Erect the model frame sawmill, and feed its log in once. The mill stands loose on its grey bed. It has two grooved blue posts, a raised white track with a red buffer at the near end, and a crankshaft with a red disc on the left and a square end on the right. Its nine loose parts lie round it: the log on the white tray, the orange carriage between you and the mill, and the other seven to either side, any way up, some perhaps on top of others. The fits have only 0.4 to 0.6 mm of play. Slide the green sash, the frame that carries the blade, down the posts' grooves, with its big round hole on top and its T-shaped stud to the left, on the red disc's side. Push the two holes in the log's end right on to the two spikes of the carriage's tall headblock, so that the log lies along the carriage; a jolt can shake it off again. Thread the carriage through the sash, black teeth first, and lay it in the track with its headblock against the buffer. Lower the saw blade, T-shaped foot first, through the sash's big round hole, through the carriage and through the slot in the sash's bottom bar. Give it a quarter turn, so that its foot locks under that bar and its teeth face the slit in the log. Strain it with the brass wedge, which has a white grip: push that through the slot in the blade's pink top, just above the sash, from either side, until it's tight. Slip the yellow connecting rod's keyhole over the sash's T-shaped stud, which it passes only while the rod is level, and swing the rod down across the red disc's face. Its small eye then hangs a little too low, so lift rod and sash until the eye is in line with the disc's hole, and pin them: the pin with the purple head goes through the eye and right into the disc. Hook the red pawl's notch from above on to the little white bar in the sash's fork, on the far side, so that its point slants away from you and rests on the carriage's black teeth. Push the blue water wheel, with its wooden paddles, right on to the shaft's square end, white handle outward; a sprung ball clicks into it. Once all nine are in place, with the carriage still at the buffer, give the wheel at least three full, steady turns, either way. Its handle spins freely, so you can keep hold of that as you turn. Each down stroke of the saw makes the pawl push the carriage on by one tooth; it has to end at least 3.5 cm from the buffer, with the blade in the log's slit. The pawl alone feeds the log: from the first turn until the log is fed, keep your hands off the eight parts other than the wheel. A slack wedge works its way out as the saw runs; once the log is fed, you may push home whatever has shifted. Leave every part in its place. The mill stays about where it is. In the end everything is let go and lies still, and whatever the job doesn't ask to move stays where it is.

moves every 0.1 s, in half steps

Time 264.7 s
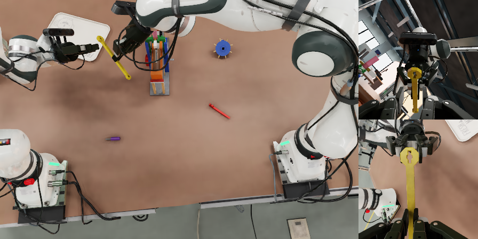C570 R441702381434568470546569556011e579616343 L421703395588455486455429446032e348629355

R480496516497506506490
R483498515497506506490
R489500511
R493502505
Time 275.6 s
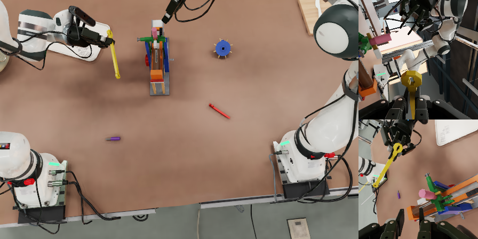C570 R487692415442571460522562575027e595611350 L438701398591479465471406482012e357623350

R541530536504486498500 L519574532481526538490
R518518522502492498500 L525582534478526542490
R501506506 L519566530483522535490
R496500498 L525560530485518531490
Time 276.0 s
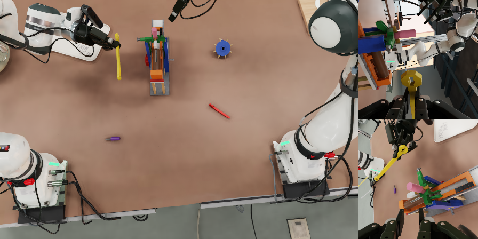C570 R491696419443571458519561577027e595613353 L442709401590489458485401493012e360627354

R496498496 L526554528487516529490
R496500496 L526552528487516529490
R496500496 L520544526492514525490
R496502496 L520532522494510520490
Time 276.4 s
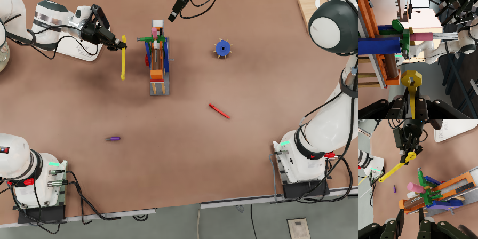C570 R491695419444571458519561577027e595613353 L446714403588495454494400499012e363630357

L518524520497508514490
L517520516499506512490
L511516515499504510490
L511514515499504510490
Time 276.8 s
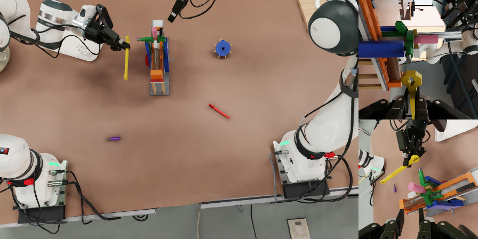C570 R491695418444571457518560578027e595613353 L449716403588497452496400500012e365631358

L513512515499502508490
L517512516499502508490
L521512516499502508490
L517510516499502506490
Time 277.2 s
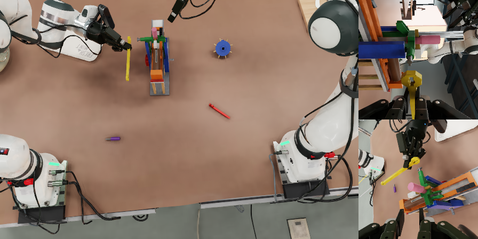C570 R491695418444571457519561577027e595613353 L451716402587498452497400499012e365631357

L513508517497502506490
L508508519497500506490
L506508521497500506490
L504508520
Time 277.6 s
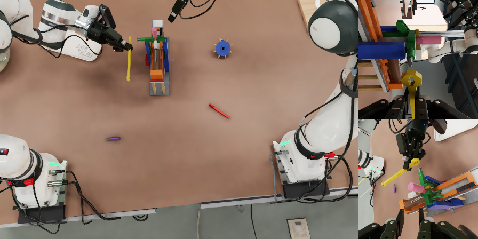C570 R491695418444571457519561577027e595613353 L451716402587499451498400499012e366632358

L504506520
L505506516
L503504510
L502504504
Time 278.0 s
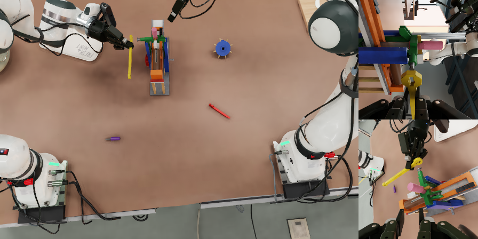C570 R491696418444572458519561577027e595613353 L452717405588500452500400500012e366633358

hold
L498502498
L496500496
L496500496
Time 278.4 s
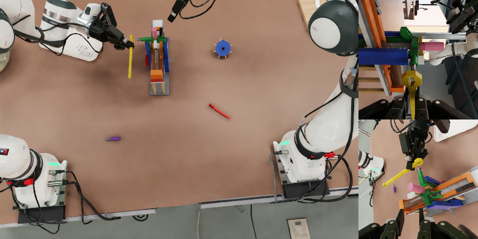C570 R491696418444572458519561577027e595613353 L452717405587500452500400500012e366633359

L496500496
L496498498
hold
hold
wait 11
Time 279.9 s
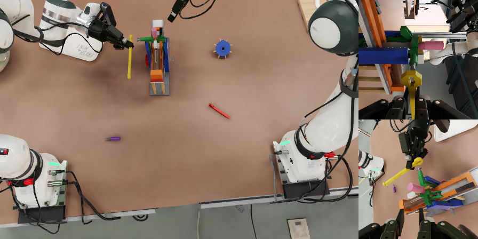C570 R491696418444572458519561577027e595613353 L452717405587500451500400500012e366633358

hold
L509500495
L515502493500496500490
L519502492
L519504494
L516502495
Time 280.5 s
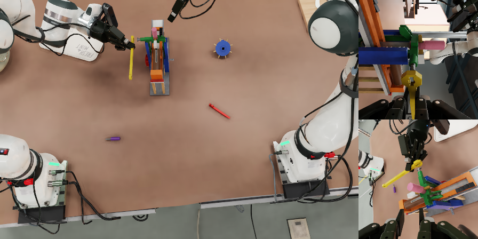C570 R491696418444572458519561577027e595613353 L454717404587500451500400500012e366633358

L512500499
L510500501502494500490
L510500503502494500490
L510502501500494500490
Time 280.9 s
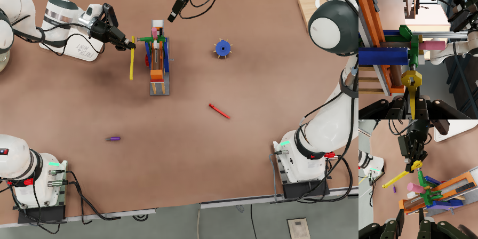C570 R491696418444572458519561577027e595613353 L454717404587501451501400500012e366633358

L510500501
L510500501
L510500501
L506500503
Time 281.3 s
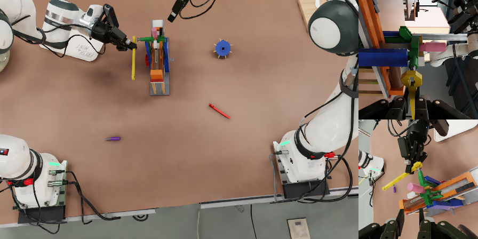C570 R491696418444572458519561577027e595613353 L455717404588500453500400500012e367632358

L504500502
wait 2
L502500502
hold
L504502502
L504502502
L504502502
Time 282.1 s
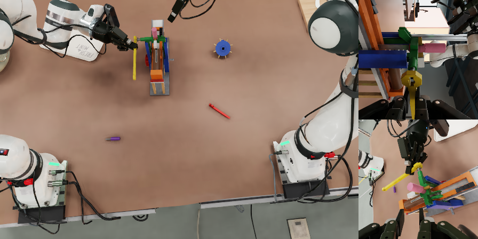C570 R491696418444572458519561577027e595613353 L456717404588500453500400500012e367632357

L506502503
L506502503
L508502503
L508502503
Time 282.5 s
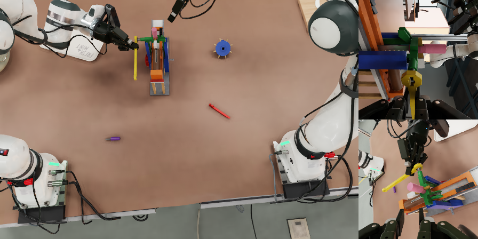C570 R491696418444572458519561577027e595613353 L457717404588500453500400500012e368632357

L508502503
L506500503
L504500504
L502500504
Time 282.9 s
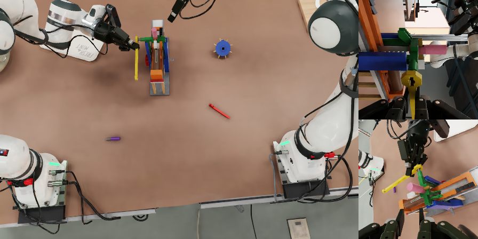C570 R491696418444572458519561577027e595613353 L458717404588500453500400500012e368632357

L502500504
L500500504
L500500504
L500500504
L500500504
L500500504
L500500504
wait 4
L502502502
L506502501
L508502501
L510500501
L510500499500502500490
L512500499
